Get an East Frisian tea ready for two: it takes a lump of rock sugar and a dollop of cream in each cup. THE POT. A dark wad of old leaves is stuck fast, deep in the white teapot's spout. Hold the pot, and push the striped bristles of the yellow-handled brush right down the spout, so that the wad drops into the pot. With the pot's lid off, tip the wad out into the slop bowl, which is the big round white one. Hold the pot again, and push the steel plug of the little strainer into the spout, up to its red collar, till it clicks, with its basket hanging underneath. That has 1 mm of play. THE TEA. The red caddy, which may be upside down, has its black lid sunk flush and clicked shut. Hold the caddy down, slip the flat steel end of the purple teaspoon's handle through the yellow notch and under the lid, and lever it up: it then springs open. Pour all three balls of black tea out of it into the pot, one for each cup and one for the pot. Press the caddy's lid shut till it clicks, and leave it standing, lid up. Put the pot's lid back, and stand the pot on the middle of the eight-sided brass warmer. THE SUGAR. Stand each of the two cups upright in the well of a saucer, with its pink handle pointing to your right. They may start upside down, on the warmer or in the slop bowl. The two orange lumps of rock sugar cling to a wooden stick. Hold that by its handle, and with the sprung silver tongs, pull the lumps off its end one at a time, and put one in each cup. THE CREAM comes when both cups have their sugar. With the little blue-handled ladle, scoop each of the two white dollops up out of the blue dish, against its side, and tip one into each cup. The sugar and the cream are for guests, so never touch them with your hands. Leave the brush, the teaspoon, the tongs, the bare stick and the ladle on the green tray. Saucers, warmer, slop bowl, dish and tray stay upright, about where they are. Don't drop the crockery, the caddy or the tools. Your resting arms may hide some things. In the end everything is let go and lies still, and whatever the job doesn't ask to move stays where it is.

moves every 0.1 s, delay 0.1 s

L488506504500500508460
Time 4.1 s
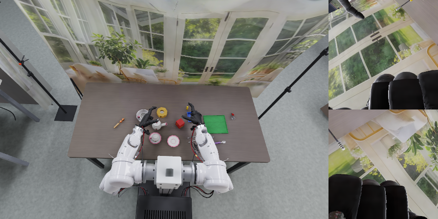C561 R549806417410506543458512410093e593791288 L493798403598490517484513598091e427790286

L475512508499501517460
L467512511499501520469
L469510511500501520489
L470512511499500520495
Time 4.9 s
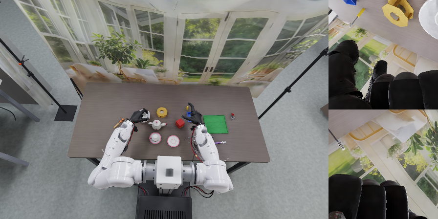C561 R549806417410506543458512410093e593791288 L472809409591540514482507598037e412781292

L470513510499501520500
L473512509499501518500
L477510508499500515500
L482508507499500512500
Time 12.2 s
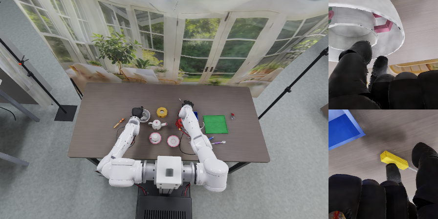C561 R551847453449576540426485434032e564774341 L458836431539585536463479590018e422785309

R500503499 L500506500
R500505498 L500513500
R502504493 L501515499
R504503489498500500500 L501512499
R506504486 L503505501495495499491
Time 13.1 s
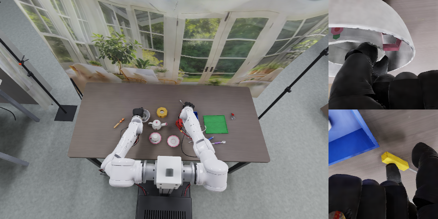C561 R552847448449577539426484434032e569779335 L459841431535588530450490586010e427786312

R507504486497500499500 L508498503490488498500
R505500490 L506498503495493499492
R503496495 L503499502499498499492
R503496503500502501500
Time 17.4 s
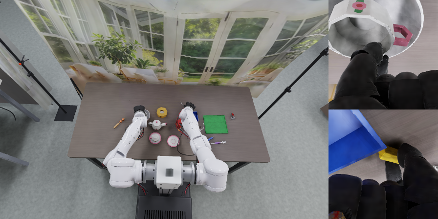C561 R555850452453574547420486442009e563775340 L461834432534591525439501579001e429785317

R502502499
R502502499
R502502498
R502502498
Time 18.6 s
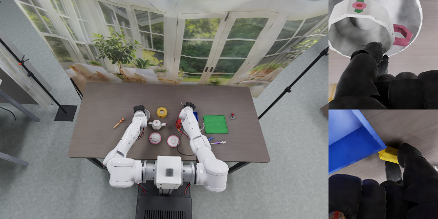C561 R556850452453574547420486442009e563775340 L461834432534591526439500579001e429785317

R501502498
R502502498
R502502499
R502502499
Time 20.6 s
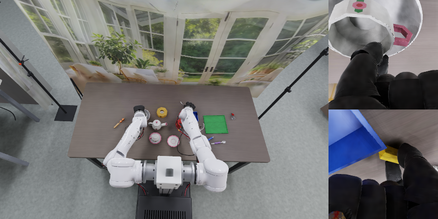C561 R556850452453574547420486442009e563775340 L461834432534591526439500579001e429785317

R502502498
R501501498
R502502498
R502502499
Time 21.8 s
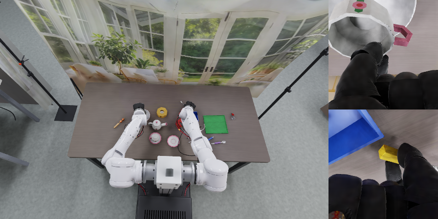C561 R556847451453575547420485442009e565777338 L462824432535591524442500581001e426783318

R502491500 L504476496500507500500
R499491495498494495494 L511482492501510500500
R496489488495488491494 L520485484499516500500
R495486487495485490494 L525490479499518500500
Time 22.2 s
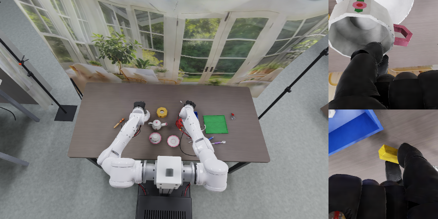C561 R555843450453578542423487438009e569778337 L465816429538591520454500589001e421781318

R496487488495485490494 L528498477499517500500
R498491492497490493494 L521504481499512500500
R497490492497491493494 L521503482499512500500
R496488489496488492494 L525502479499515500500
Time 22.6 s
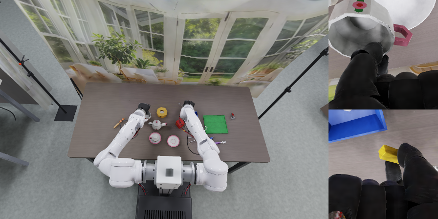C561 R553839445456585529433490426009e576779335 L475814422541591511474501596001e417779315

R497489493498490493494 L521502482499512500500
R498490493497490493494 L520503482499511500500
R495489489495488492494 L525503478499515500500
R498489493497491493494 L522503481499512500500
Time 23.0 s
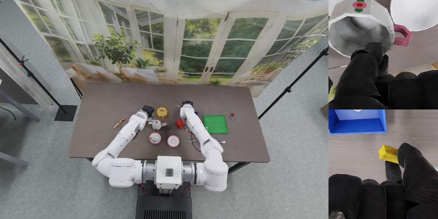C561 R551835441461590517445491417009e582777335 L484814415542591502492501600001e415779314

R497490493497490493494 L521502482499511500500
R496489490496488492494 L526502479499515500500
R498489493497491494494 L521502483500512500500
R498490493497490493494 L520501483500512500500
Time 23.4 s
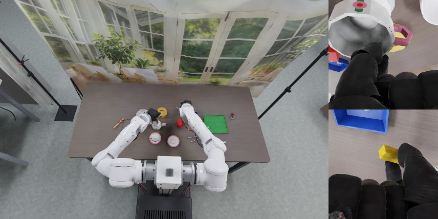C561 R549831438468594506457491410009e586775336 L493814407541591494511502599001e415778314

R497489490496488491494 L525501479499515500500
R497490492497491494494 L521501483499512500500
R497489493497490494494 L521500484499512500500
R497489489495488492494 L526501479499515500500
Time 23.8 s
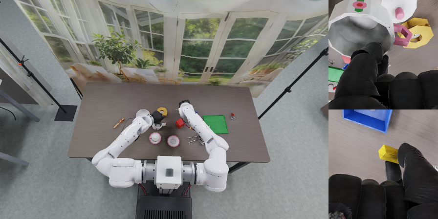C561 R547826434478597496471489405009e589772338 L502814399539591485531502595001e415778316

R497490493497491494494 L522501483499511500500
R497490493497491493494 L522502483499511500500
R497489489495488491494 L526501480499515500500
R497490493497490494494 L521501483499512499500
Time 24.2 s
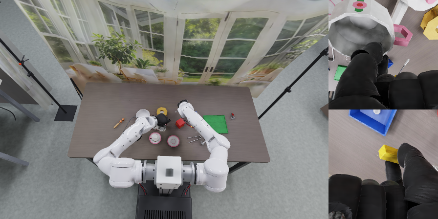C561 R545823430487598488483486403009e590769339 L510814393536591479546503589001e417778318

R500495498500496498494 L521501484500512500500
R502500499 L525502480499515500500
R501501499 L522501483499512500500
R501502499 L520505484499512500500
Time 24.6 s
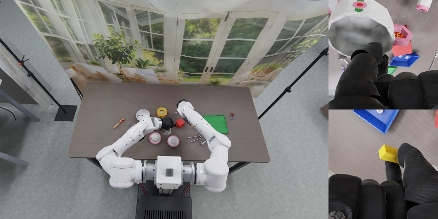C561 R544821430491599486488485402009e591768340 L519814386532591472562503578001e421778321

R501501499 L525508480499516500500
R501501499 L518506486499511500500
L514512490500511500500
R502501499 L516520488500516500500
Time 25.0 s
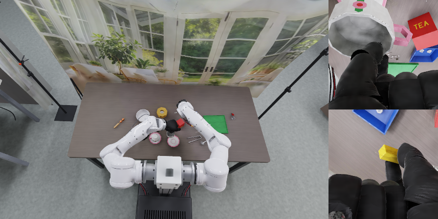C561 R544821429491599486489485402009e591768340 L527816380526590466575503566001e425779325

R502501499 L516529487498518501500
L510529492499514501500
L506527496499511501500
L505522496499508501500
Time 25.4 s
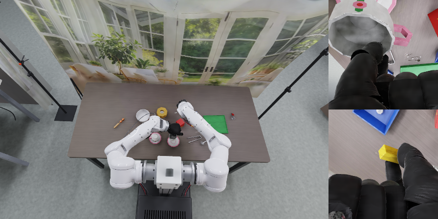C561 R544821429491599486488485402009e591768340 L532826376518590461588503547001e431779329

L504517497499505501500e505493512
L502514497499504500500e501491512
L500513499500504501500
L499512499500503501500
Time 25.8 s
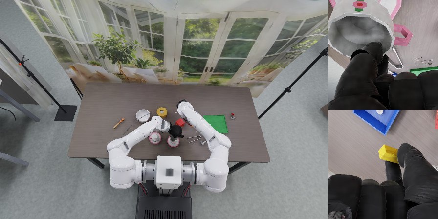C561 R545821429491599486488485402009e591768340 L533832375515590459592503540001e433777333

L502509498499503500500
L502508498e501492510
L502508498500502501500e500490511
L499509498501503502500
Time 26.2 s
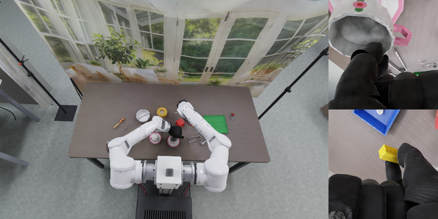C561 R545821429491599486488485402009e591768340 L534835374514590458593503537001e435776335

L499506499
L501502499
hold
L501501499
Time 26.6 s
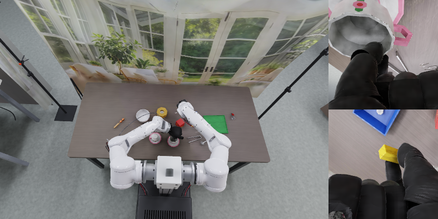C561 R545821429491599486488485402009e591768340 L534837374512590459594504535001e435775337

L501501499
L501501499
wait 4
L500506499499500501500
L501512498499500503500
L501512498
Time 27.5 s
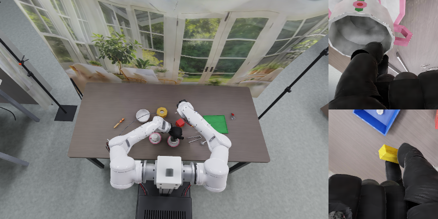C561 R545821429491599486488485402009e591768340 L534838374511590458594505535001e436775337

L500509499
L499507500e498494506
L499506500e497492507
L498504501
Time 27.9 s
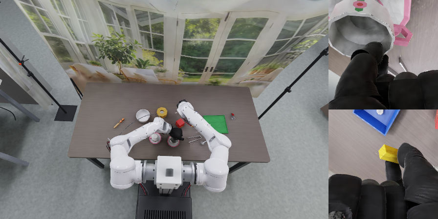C561 R545821429491599486488485402009e591768340 L535841373510590458594506535001e437774338

L498503501
L499502501500499500522
L498502501501499500522
L498502500500500501513
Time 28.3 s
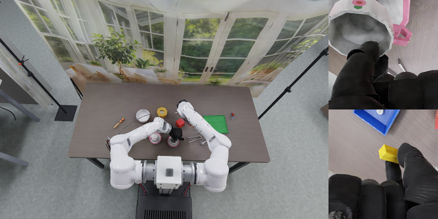C561 R545821429491599486488485402009e591768340 L535842374510590458594506535012e437773339

L499502499
hold
hold
hold
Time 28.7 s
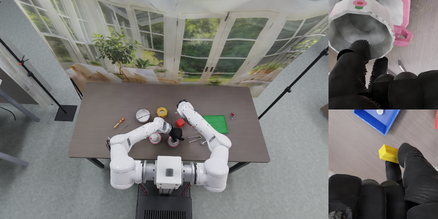C561 R545821429491599486488485402009e591768340 L534842374509590458594507535019e437773339

L499491500
L499482500
L497473504501495499500e482489503
L494470507501490499500e476489499
L482479513501486501507
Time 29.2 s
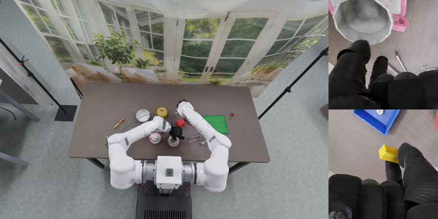C561 R545821429491599486488485402009e591768340 L533835374512590458591507540019e433771340

L476485519500483500507
L482493513500489500500
L482495512500489500500
L478494517499485500500
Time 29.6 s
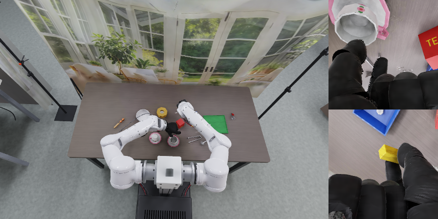C561 R545821429491599486488485402009e591768340 L526830380519590461582507556025e424769337

L479496515499488501500
L481495514500489500500
L477494518500485500500
L479496515499488501500
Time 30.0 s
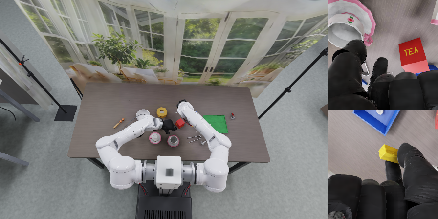C561 R545821429491599486488485402009e591768340 L518828387525590465570508571025e418768333

L481495514499489500500
L477494518500485500500
L479496515500488501500
L481495513500489500500
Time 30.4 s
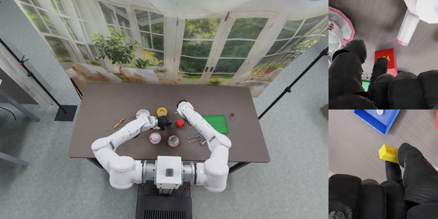C561 R545821429491599486488485402009e591768340 L509826394530590469556509582025e413766330

L477494518500485500500
L480496515499488500500
L484496512499490500500
L483496512500489500500
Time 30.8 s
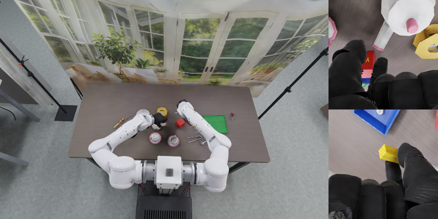C561 R545821429491599486488485402009e591768340 L501824401536590475540510591025e410765327

L482496513500490501500
L487497509500492500500
L490500508500494500500
L491503506500495500500
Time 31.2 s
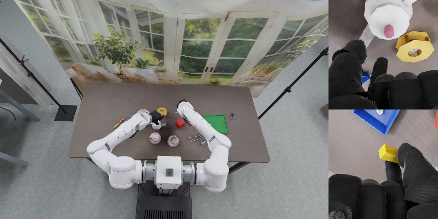C561 R545821429491599486488485402009e591768340 L496823405538590479529510595025e409765326

L492503505499495500500
L493503504499496500500
L493503505500496500500
L493503505500496500500
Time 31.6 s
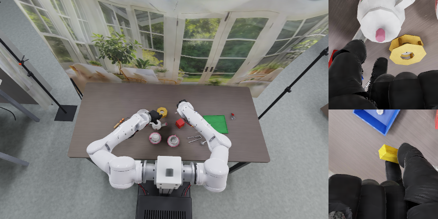C561 R545821429491599486488485402009e591768340 L493824407539590480524511596025e409765326

L493503505500496500500
L495502503
L497501501
hold
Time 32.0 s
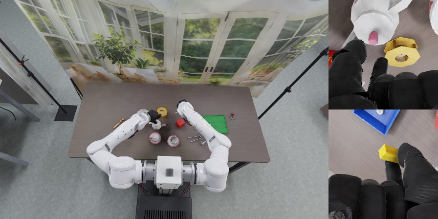C561 R545821429491599486488485402009e591768340 L492825408540590482520511597025e409765325

hold
hold
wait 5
L500508500
L500514500
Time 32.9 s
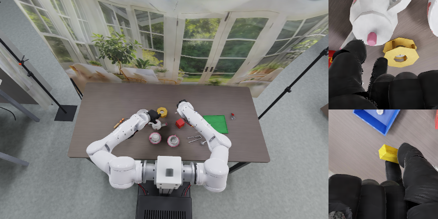C561 R545821429491599486488485402009e591768340 L491825409540590483520510598025e409766325

L500517498
L501512498
L501510498
L501509499
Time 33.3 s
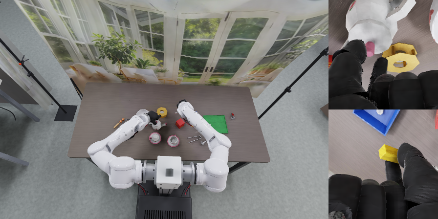C561 R545821429491599486488485402009e591768340 L491829409540590483519510598025e410767325

L501510498
L501509498
L501508498
L503504498500500501473
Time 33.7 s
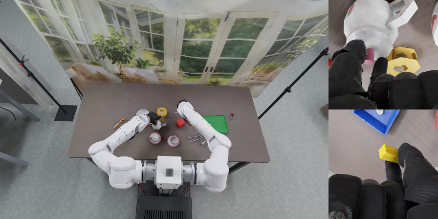C561 R545821429491599486488485402009e591768340 L491832408540590483519510598025e410768325

L505501498499500501473
L504501497499500500493
L503501498500501500493
L502501499500501500493
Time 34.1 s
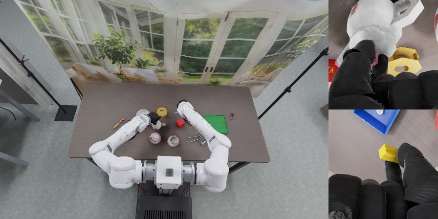C561 R545821429491599486488485402009e591768340 L492833408540590483519510598010e411768325

hold
hold
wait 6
R495499488505496499494 L500494499
R490499475511493499494 L500488500
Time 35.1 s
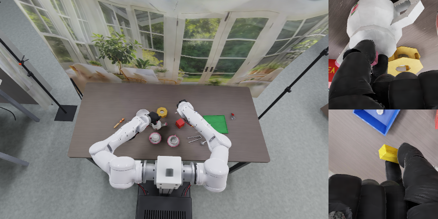C561 R545820429492599488489487401009e592768339 L492833408539590482520511597010e411768325

R486502466513490499494 L500483502
R486502465513489499494 L499481504
R488501469511491499494 L485489498
R490502473509493499494 L471497492502499500493
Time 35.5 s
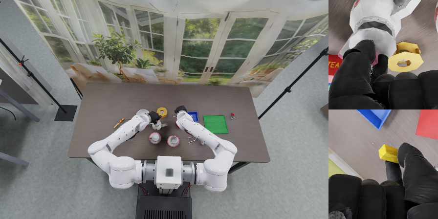C561 R540819418494600506501506400009e601772330 L492828407539590482520511597010e409766325

R490501477508493499494 L462504488
R494502485504496500494 L479502492
R494502485505496500494 L479502493502499500493
R493500483508495499494 L473501490
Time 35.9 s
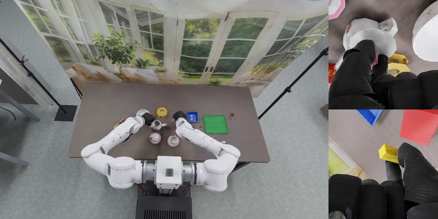C561 R537819410495598518509518402009e606773323 L481828403540590484520509598010e401762318

R490503477508493499494 L462505487
R494502485504496500494 L478502493
R492506492501498500494 L479502493502500501493
R488508496502499500494 L473502491
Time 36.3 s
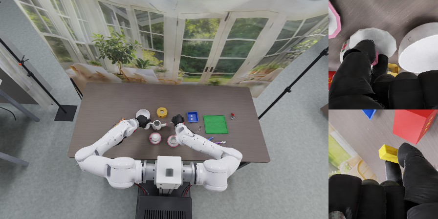C561 R534820405494597524515525404009e607774320 L471830399539591485519508598010e397758313

R483511495502498500494 L463506488
R489508496 L469515490501499501493
R495503498 L474525492502499501493
L480526492
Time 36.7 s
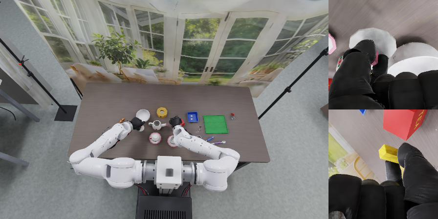C561 R530822403494596526517527405009e605776320 L459834396539591487519506598010e393754309

L487526494
L493526498
L497520498
L498513499
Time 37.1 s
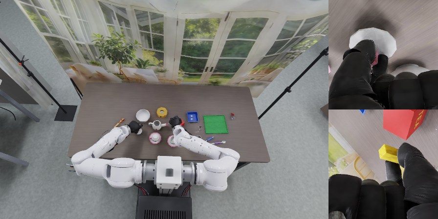C561 R530822403494596526517527405009e605776320 L455845394538591487519506598010e394756308

L499506501
L500504501
L499502501
L499502500
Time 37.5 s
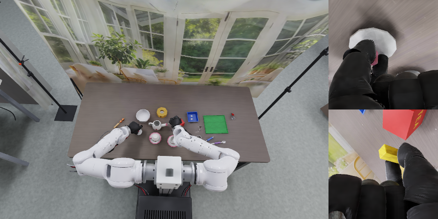C561 R530822403494596526517527405009e605776320 L455847394539591487519506598010e395758308

L499501500501500500521
L499501500501500500521
L499502499500500501515
hold
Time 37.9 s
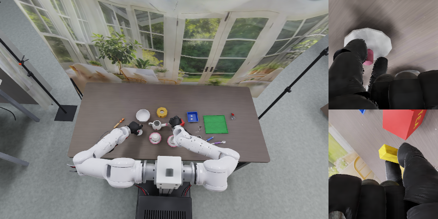C561 R530822403494596526517527405009e605776320 L454847394539591488519505598025e395758308

hold
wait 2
L500492499
L500484499
L504472505501499496500
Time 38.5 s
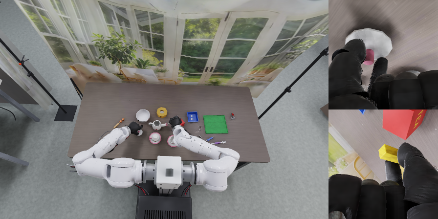C561 R530822403494596526517527405009e605776320 L455846393538592487519506598026e395757308

L508465510501498492500
L517472515501497490500e502504498
L525481519502496489500e508514503
L528487518501496489500
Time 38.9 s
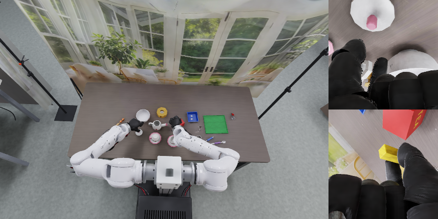C561 R530822403494596526517527405009e605776320 L460836397548587488517504598026e394756307

L525488519501496490500
L522488520501496490500
L520489517501497491500
L515491514501497494500
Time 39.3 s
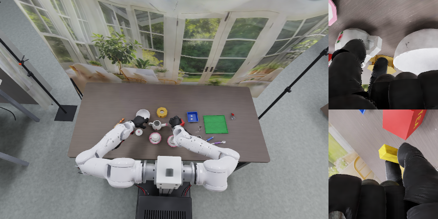C561 R530822403494596526517527405009e605776320 L470833402561579491513502599026e398762310

L509493510501498496500
L507496509501499496500
L507498509501498496500
L508498509501498497500
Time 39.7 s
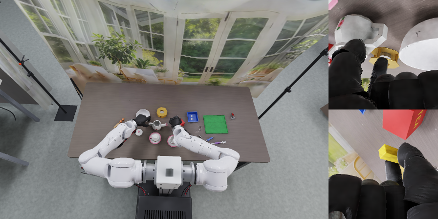C561 R530822403494596526517527405009e605776320 L475831405566575492511501599026e401765312

L506498508501499497500
L504498508501499497500
L504499507501498497500
L505498507501498497500
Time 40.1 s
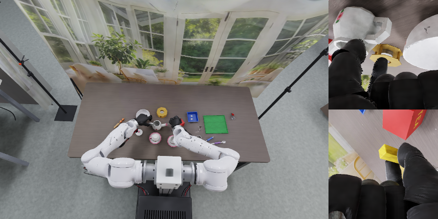C561 R530822403494596526517527405009e605776320 L478832407569572493510501600026e403767313

L504498506
L501498504
L500497504
L499497503
